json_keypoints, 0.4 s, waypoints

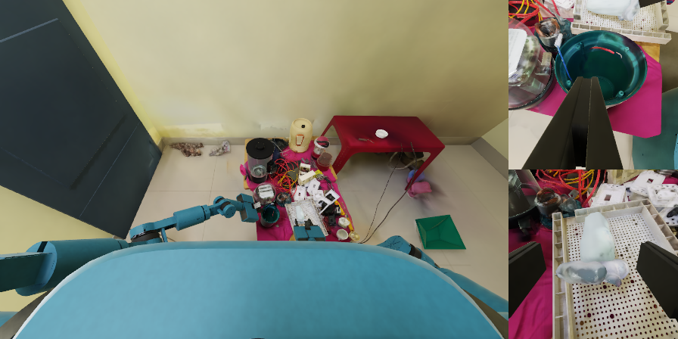R 419 -278 113, 84 2 -54, 2 -100 0, 72. L 457 -32 176, 19 -64 -74, -96 -27 -1, 0. Base. Camera 64 2 1095, 60 0 -80, 0 -100 0
{"right": {"points": [317.4, -280.5, 177.5, 417.7, -232.5, 113.3, 419.7, -324.0, 113.2]}, "left": {"points": [434.7, 44.9, 265.7, 447.5, -34.7, 176.3, 466.8, -29.3, 176.4]}, "base": [0.0, 0.0, 0.000]}

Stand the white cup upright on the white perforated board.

{"right": {"points": [315.2, -282.6, 206.2, 415.6, -234.8, 141.9, 417.3, -326.3, 141.8]}, "left": {"points": [434.8, 44.8, 265.8, 447.5, -34.7, 176.3, 466.8, -29.3, 176.4]}}
